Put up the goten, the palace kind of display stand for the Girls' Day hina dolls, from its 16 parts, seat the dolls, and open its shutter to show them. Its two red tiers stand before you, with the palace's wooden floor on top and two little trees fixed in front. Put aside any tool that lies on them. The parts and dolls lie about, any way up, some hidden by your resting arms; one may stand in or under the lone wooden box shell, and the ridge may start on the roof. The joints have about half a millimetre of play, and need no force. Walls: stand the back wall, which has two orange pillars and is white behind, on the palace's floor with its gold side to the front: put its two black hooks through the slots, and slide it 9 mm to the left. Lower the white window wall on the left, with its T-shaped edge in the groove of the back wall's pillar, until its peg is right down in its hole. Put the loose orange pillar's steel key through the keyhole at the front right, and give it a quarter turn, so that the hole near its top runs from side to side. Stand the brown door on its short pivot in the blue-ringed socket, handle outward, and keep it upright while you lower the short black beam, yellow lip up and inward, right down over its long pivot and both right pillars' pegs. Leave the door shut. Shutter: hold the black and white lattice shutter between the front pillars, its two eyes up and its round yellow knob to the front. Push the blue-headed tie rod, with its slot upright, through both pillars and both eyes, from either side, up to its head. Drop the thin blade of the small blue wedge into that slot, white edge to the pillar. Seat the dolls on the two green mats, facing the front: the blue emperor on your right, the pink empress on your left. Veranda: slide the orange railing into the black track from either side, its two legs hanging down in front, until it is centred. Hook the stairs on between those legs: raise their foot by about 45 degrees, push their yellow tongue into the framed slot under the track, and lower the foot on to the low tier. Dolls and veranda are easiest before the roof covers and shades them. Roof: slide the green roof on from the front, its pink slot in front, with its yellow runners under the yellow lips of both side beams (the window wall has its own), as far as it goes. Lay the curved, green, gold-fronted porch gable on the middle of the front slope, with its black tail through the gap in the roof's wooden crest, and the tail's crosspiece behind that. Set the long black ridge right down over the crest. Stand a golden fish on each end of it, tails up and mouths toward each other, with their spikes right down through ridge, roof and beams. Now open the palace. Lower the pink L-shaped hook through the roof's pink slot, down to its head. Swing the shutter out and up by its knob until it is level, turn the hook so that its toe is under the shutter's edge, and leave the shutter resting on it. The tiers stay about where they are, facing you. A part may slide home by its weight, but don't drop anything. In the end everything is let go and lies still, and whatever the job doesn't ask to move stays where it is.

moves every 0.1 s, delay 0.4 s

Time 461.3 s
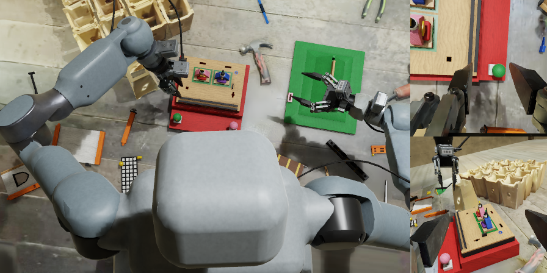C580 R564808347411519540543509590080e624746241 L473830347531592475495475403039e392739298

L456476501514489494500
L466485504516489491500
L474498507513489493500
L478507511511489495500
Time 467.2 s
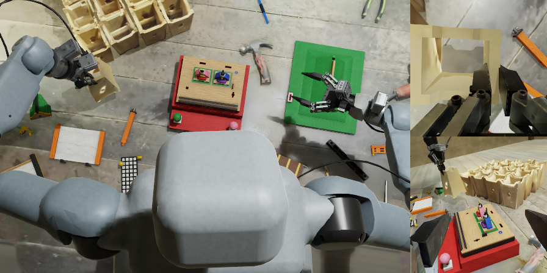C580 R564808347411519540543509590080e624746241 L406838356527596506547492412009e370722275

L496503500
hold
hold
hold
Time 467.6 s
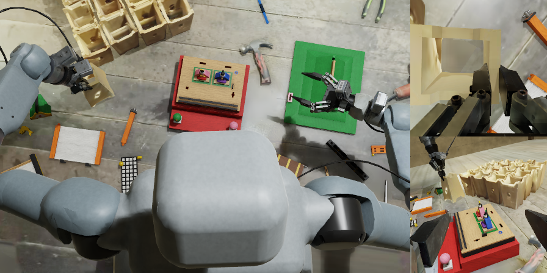C580 R564808347411519540543509590080e624746241 L403847355526596505548492413009e371725276

hold
L500501501
L500503501
L500504501
L500504500
L499503500
L500503499
L500502499
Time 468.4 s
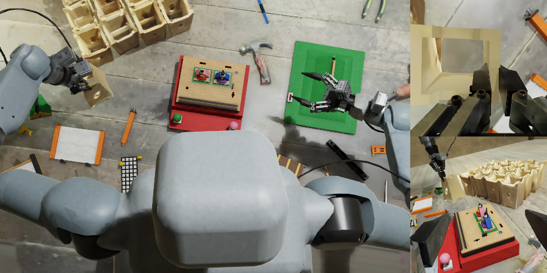C580 R564808347411519540543509590080e624746241 L403848355526596506548492413009e372725276

hold
L500500500
hold
hold
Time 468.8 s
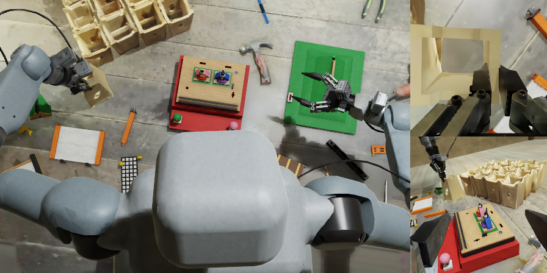C580 R564808347411519540543509590080e624746241 L402848355526596506548492413009e372726276

hold
L500500500500500500521
L500500500500500500521
L500500500500500500518
L500500500500500500506
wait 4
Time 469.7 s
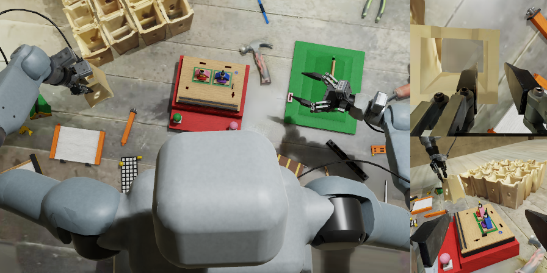C580 R564808347411519540543509590080e624746241 L402848355526596506548492413029e372726276

L497490499
L493480497
L489474496500499500500
L490473496500498499500
L484485484500493498500
L476496473500488498500
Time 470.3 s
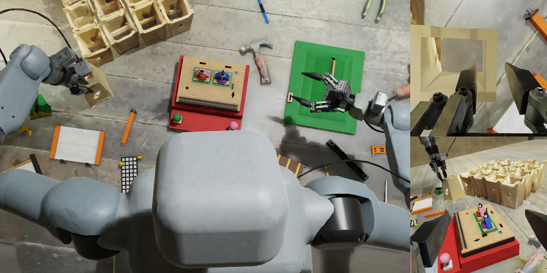C580 R564808347411519540543509590080e624746241 L401845354526596505548492413029e371724275

L468513458498483499500
L468521454497480500500
L465526448494476502500
L464527446493473504500
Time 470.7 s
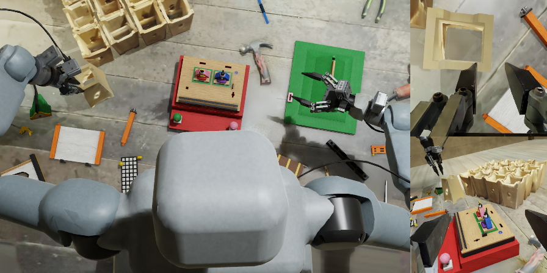C580 R564808347411519540543509590080e624746241 L393840347527596509559491420029e367717266

L465527447492473507500
L467526447490474509500
L473522454490477509500
L475520458490479509500
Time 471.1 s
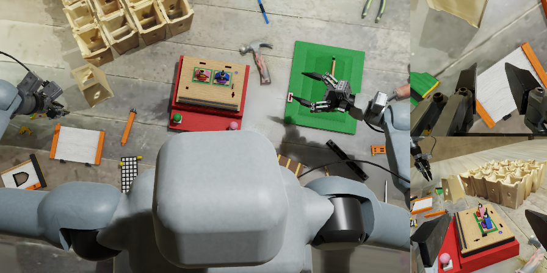C580 R564808347411519540543509590080e624746241 L380848331522597513581489443029e364712258

L483524471493485507500
L490529481495491504500
L495526488496494502500
L492520490497496503500
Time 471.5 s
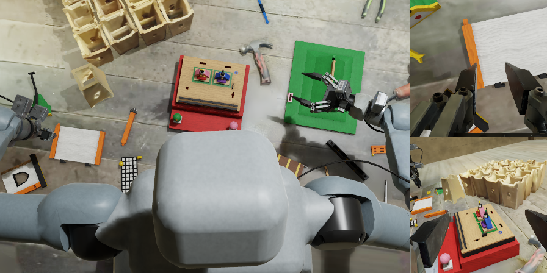C580 R564808347411519540543509590080e624746241 L367857313505600505597496476029e364711254

L495510495
L499503496
hold
hold
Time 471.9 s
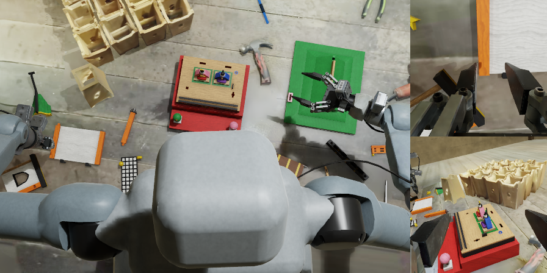C580 R564808347411519540543509590080e624746241 L364867308500600500599500486029e365716255

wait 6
L499503500
L499506500
L500509500
L501507500
L500506500
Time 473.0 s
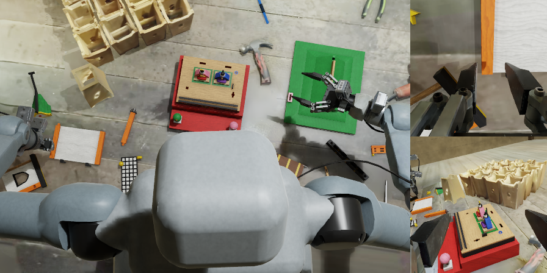C580 R564808347411519540543509590080e624746241 L364868307500600499599500486029e365718256

L499507500
L500509500500499500500
L500507500
L500506500e501502508
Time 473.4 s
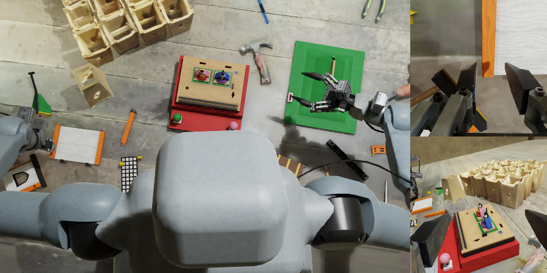C580 R564808347411519540543509590080e624746241 L364870307500600499599500486029e366720257

L500507500e501502509
L500507501
L500507502
L499508502
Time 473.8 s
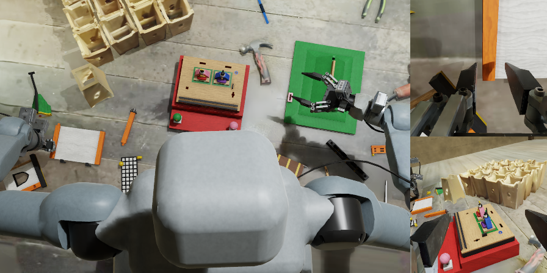C580 R564808347411519540543509590080e624746241 L364873307500600499599500488029e367722258

L500507501
L500507500
L500508500
L501508500
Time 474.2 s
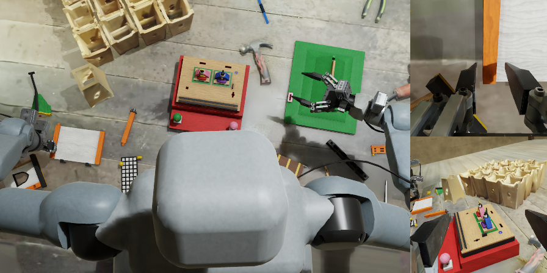C580 R564808347411519540543509590080e624746241 L364876307500600499599500487029e367723260

L500505500500500500470e501501507
L500502500500501500470e500499506
L499500501500501501481
L500500501500500500485
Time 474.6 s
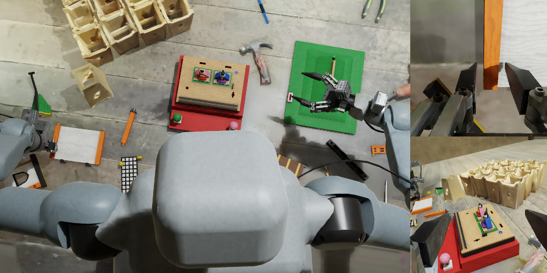C580 R564808347411519540543509590080e624746241 L364878307500600499599500487029e368724261

L500500501500500500485
L500500501500500500485
hold
hold
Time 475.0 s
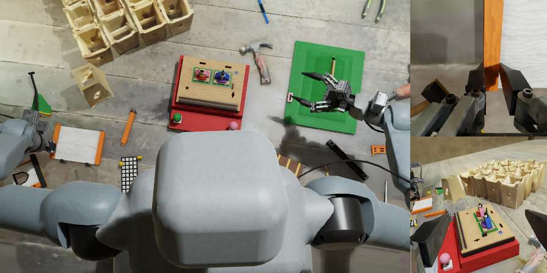C580 R564808347411519540543509590080e624746241 L364879307499600499599501487016e368724262

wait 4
R491503497501497498460 L504490501501501499490
R481507493502494495460 L508481502501502499490
R468509488504491492460 L516471504503505497490
R461511485506488490470 L526466508505507495490
R454513479509485486481 L542465511508511493490
R450514475511483484491 L555467514510515491490
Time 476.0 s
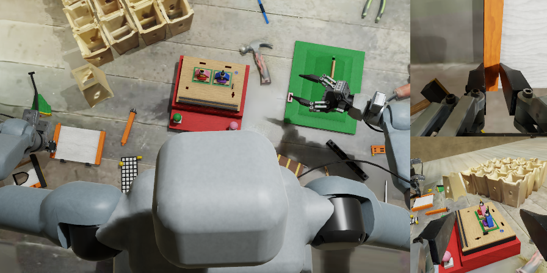C580 R561810346410522537539507592051e624746241 L364875307499600499599500486016e367721260

R453511471513481484500 L566469513510518488490
R458511472515481484500 L565469513510519489490
R467508476517481484500 L564470512511519489490
R470506477518481486500 L566470512511520488490
